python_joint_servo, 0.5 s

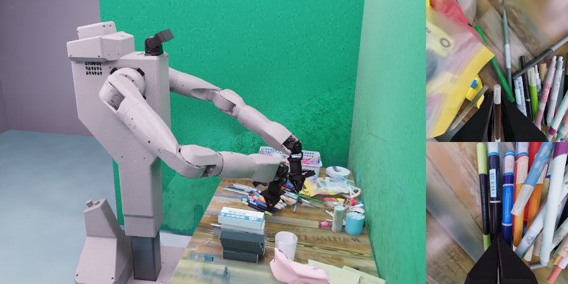R joints -56 -31 78 67 18 19 76, 626 -117 20, -16 13 -98, 61 80 1, 0. L joints 69 18 -96 -46 57 48 26, 768 63 30, 18 -21 -96, -75 -67 1, 12. Torso joints -301. Base. Head 0 60. Camera 579 -1677 898, -12 93 -34, 99 13 0
right.servo_j([-0.983, -0.534, 1.353, 1.167, 0.308, 0.323, 1.330])
right.gripper.move(0.000)
left.servo_j([1.209, 0.320, -1.673, -0.805, 0.995, 0.835, 0.451])
left.gripper.move(0.012)
torso.move(-0.301)
base.move(0.000, 0.000, 0.000)
head.move(0.000, 1.042)

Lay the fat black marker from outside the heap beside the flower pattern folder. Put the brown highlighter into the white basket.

right.servo_j([-0.975, -0.552, 1.355, 1.231, 0.301, 0.283, 1.353])
left.servo_j([1.200, 0.315, -1.655, -0.795, 0.955, 0.835, 0.468])
left.gripper.move(0.004)
base.move(0.000, 0.000, 0.001)
